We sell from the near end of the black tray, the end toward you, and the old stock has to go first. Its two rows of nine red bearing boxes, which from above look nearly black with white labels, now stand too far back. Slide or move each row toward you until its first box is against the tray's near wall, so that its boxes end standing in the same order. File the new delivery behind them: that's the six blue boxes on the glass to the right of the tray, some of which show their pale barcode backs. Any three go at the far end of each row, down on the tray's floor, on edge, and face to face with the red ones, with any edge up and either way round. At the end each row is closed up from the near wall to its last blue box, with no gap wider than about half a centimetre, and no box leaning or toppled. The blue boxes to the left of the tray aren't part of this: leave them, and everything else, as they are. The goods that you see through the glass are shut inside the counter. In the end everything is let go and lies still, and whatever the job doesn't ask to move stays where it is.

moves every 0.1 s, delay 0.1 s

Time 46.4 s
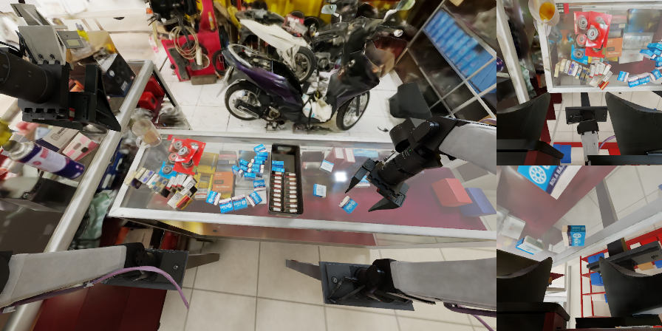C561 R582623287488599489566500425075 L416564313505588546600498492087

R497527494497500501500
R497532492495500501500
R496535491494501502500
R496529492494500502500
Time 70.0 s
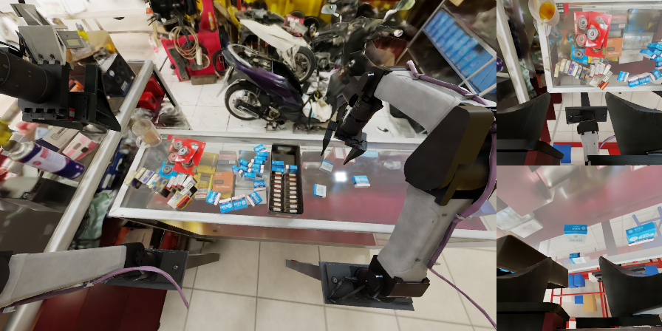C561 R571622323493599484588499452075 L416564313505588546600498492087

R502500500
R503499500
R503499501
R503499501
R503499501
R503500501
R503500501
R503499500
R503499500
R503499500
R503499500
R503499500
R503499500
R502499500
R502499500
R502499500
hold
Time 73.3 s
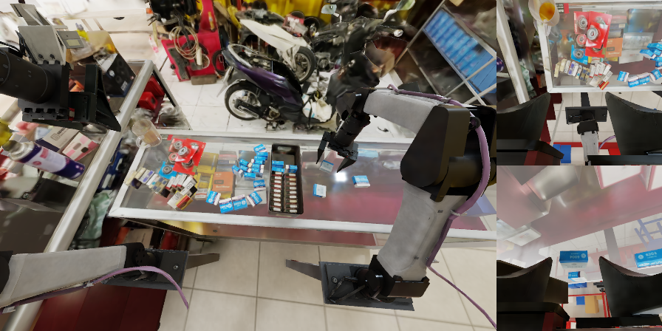C561 R571636322491598483587499451075 L416564313505588546600498492087

R500509497
R500506500500499499500
R500503504502499499500
R500503503502499499460
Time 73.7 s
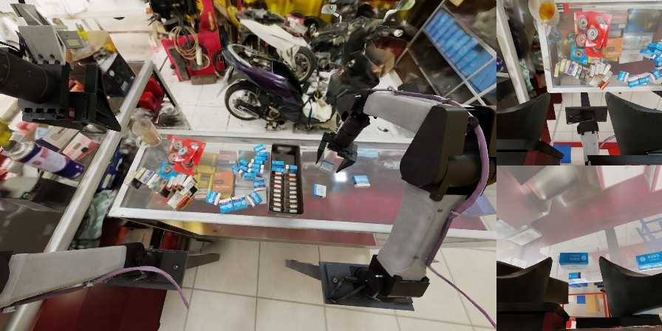C561 R571636322491598483587500450075 L416564313505588546600498492087

R500503503501499499460
R500503502501499499467
R499503501500499499486
R499503501500499499486
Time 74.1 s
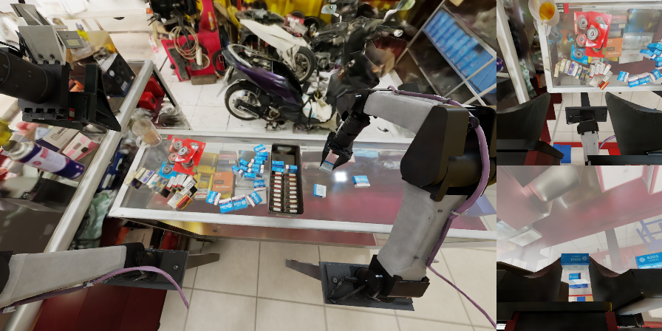C561 R571636323491598484587500450040 L416564313505588546600498492087

R499503501500499499486
R499499501502499498490
R499494501503499498490
R500481501506499496490
R500467501509499494490
R499455502518497489490
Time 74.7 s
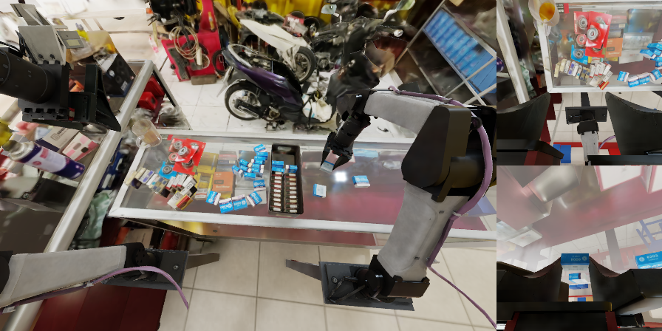C561 R572634322493599486586499450040 L416564313505588546600498492087

R496448504526494486490
R492458501531490484490
R492471498533487482490
R494483492532487482490
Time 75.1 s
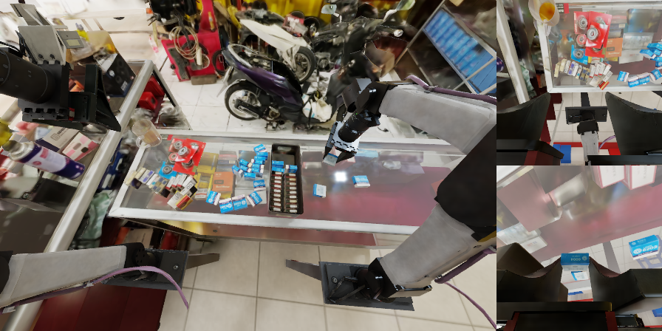C561 R569623325505598521590505457040 L416564313505588546600498492087

R497487489532486481490
R498486490533486482490
R499485490533486483490
R499486490533486484490
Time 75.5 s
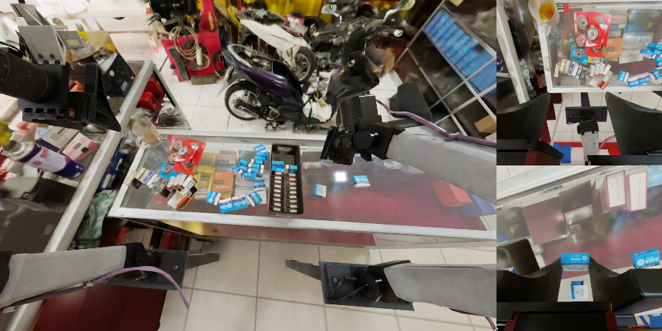C561 R565620324512579560596507473040 L416564313505588546600498492087

R499489489533486485490
R499492489533487486490
R498494488532487487490
R498500488528488489490
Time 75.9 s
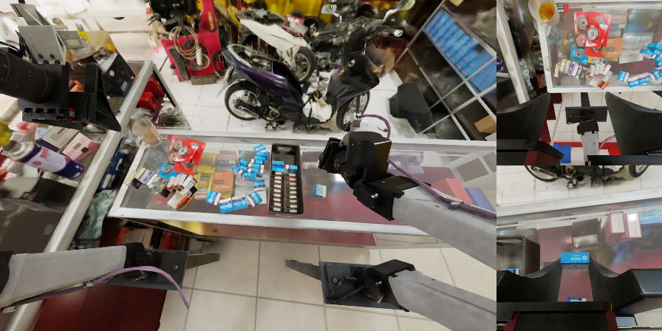C561 R563617323507543590599507489040 L416564313505588546600498492087

R498506488524489490490
R497523491512492491490
R496542492501494492490
R496542494496496494490
